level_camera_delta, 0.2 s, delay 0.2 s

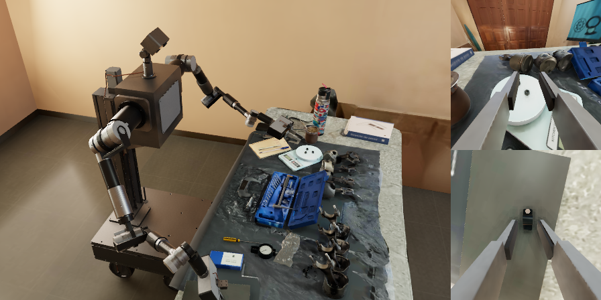R -16 1249 887, 34 94 4, 9 1 -100, 25. L 400 1191 1856, 81 24 -53, -55 0 -84, 25. Base. Head 0 43. Camera 1304, 0 56 83, 100 0 0

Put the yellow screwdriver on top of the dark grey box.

R489468510500500500509 L500500500500500500499 B500500500 E500499
